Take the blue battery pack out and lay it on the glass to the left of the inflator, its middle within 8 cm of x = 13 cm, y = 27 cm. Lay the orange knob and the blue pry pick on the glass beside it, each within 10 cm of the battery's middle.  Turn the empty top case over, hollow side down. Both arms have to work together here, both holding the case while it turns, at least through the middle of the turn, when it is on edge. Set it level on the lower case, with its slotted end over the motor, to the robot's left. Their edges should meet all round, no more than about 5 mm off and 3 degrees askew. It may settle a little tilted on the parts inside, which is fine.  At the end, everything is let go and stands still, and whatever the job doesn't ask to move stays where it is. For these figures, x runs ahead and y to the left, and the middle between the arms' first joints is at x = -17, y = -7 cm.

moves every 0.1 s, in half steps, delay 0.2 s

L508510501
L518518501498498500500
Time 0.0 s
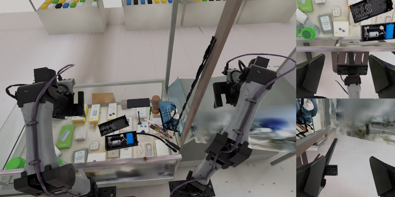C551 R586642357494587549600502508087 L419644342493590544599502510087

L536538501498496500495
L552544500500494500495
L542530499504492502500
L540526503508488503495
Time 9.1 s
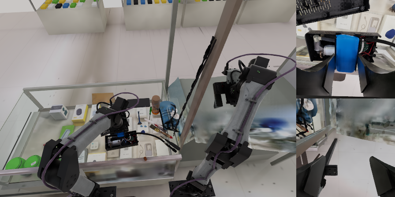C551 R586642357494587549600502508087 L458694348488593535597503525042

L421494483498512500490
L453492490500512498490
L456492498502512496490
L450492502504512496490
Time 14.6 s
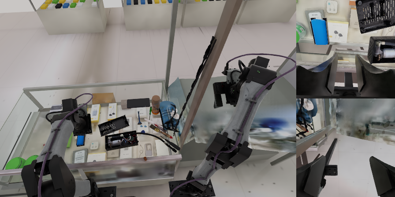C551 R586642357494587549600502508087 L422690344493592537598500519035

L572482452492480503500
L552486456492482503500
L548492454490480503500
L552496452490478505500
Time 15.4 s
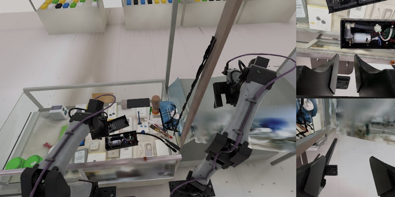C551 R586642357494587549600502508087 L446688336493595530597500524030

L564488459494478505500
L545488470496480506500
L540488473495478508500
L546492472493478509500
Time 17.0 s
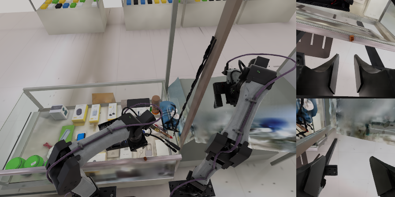C551 R586642357494587549600502508087 L491691321492598516593501538030

L519536492502488506500
L510534495504490504500
L500534494502492506500
L495534492501494508500
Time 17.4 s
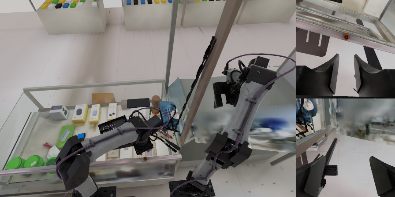C551 R586642357494587549600502508087 L496696320491598515591502541030

L493530491501494508500
L491524491501496508500
L491522491501496508500
L491524491499496508500
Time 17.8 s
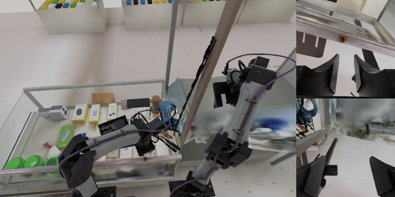C551 R586642357494587549600502508087 L497700319492598515591501542030

L489526489499496510500
L487522489499496510500
L485516489499496510500
L485512489499496510500
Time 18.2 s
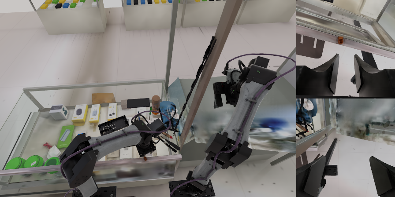C551 R586642357494587549600502508087 L499702320492599515590501543030

L483510489499496510500
L483510489499498510500
L481510488499498510500
L481508490499498510500
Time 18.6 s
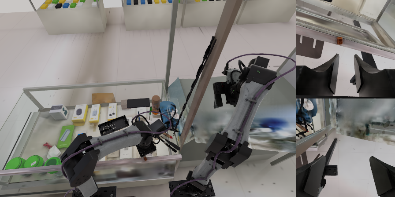C551 R586642357494587549600502508087 L499703319492599515590501543030

L484504495501498508500
L486502499502498506500
L486500497500498506500
L488500497
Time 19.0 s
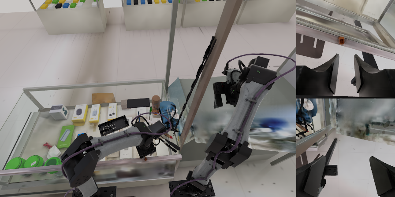C551 R586642357494587549600502508087 L498704319490598515590502544030

L492498499
L496498500
hold
hold
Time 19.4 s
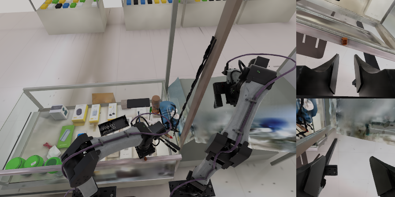C551 R586642357494587549600502508087 L497704318488598515589505544030

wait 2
L498508504
L496518504
L492532505
L495538508
L501536514504502494500
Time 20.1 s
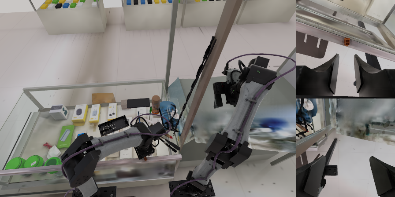C551 R586642357494587549600502508087 L495706317486598513589507544030

L506528519504502494500
L510522519504502494500
L510522519504502494500
L509522517504502494500
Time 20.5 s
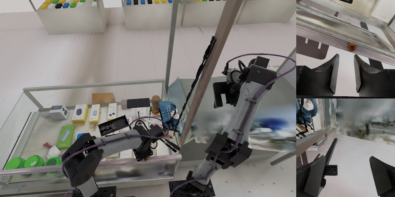C551 R586642357494587549600502508087 L494710317485598513589507545030

L505524516504502494500
L507518517504502494500
L507516517504502494500
L509516517504502496500
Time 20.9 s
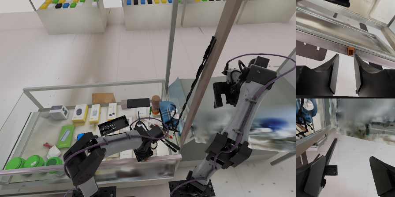C551 R586642357494587549600502508087 L494713317486598513589507545030

L507514515
L505510512
L505506512
L505506512
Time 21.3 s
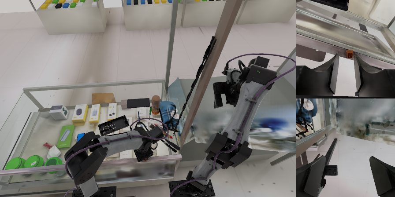C551 R586642357494587549600502508087 L494714318486598514589507545030

L505506512
L503506512
L503504510
L502502506
L502502504
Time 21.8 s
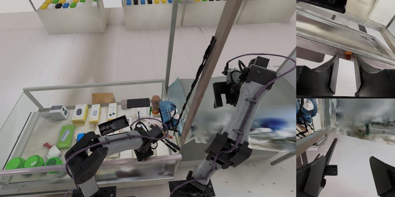C551 R586642357494587549600502508087 L494715319487598515589505544030

hold
hold
hold
hold
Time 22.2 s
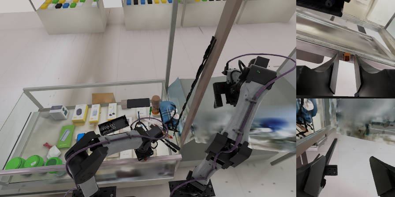C551 R586642357494587549600502508087 L495715319488598515590504544030

L500502498
L500504498
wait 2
L500502498498500500494
L500502498498500500494
L498502498498500500489
L496502498498500500489
L496502496498500502489
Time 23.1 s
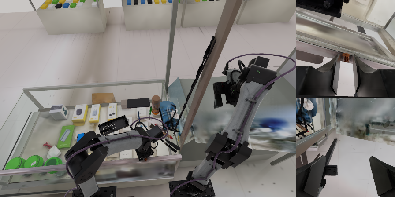C551 R586642357494587549600502508087 L495715320488598516590504544021

L496502496498500502491
L494502496498500502493
L494502496498500502493
L494502496498500502495
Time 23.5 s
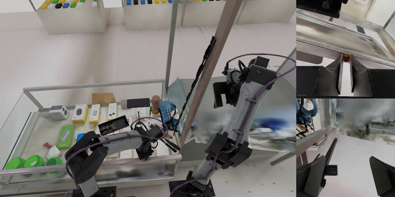C551 R586642357494587549600502508087 L495715320489598516590503544013

L494502496498500502504
L494502496
L494502496
L494502496
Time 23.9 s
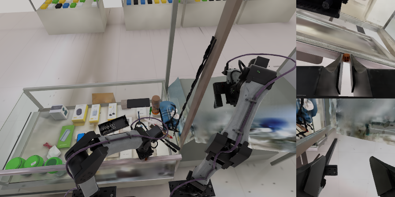C551 R586642357494587549600502508087 L495715320489598516590503544013

L494502496
L494502496
L494502496
L496502496
L496502496
L496502496
L496502496
L496502496
L496502496
L496502496
L498498498
L498492498
L498476500
L500460500
L498432500
L507406507
L496396520507502491500
L476396524509502487500
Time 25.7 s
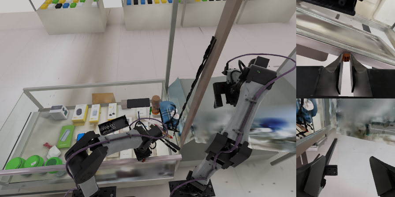C551 R586642357494587549600502508087 L492713317482598511589512544013

L448414524509502487500
L438436521509506489500
L431456514507508491500
L459466511507510491500
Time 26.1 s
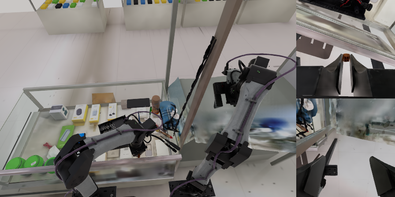C551 R586642357494587549600502508087 L481703320483598512588510546013

L463466515509510489500
L458466517509510487500
L440466519511508487500
L464466521513510485500
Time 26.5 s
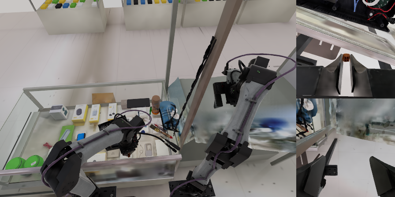C551 R586642357494587549600502508087 L470702320482598509589512544013

L466468519513512487500
L460472519513512487500
L440474519513510487500
L462472521515510487500
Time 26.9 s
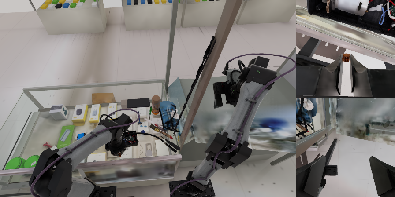C551 R586642357494587549600502508087 L459701320482598508589512544013

L464470523517514487500
L458472523517514487500
L438474521517512489500
L460474525519512490500
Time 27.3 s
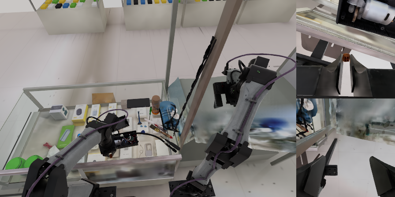C551 R586642357494587549600502508087 L448701318484599507590511543013

L461476541521516492500
L456478553521516492500
L447480562521512492500
L451484582523514494500
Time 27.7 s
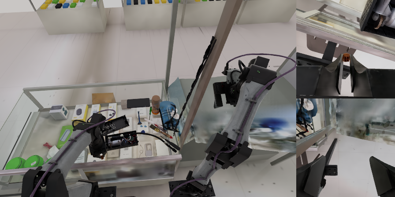C551 R586642357494587549600502508087 L437701318485599506590511542013

L457488603523516494500
L460484625526516496500
L459488637530514496500
L461496635532512499500
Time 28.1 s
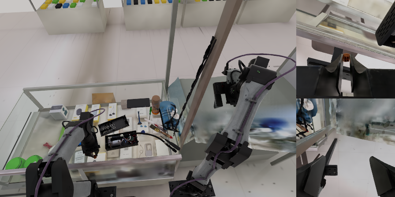C551 R586642357494587549600502508087 L428704322488599501591511540013

L464500623530510498500
L473506608530508498500
L480504599532508499500
L484504591532506501500
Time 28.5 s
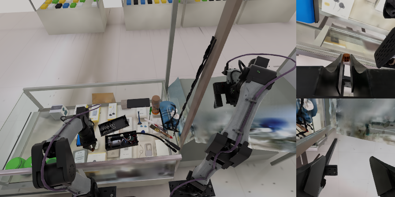C551 R586642357494587549600502508087 L422709332489599502592509537013

L487502585530504500500
L492496576528504500500
L494494568526502500500
L497494564526502500500
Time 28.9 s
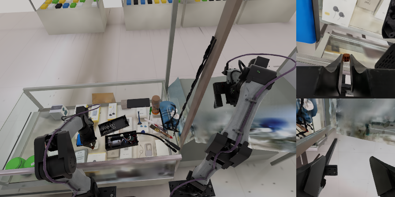C551 R586642357494587549600502508087 L420713336489599505593509536013

L497498558524502500500
L498502554522502498500
L498500552520502498500
L498498552520502498500
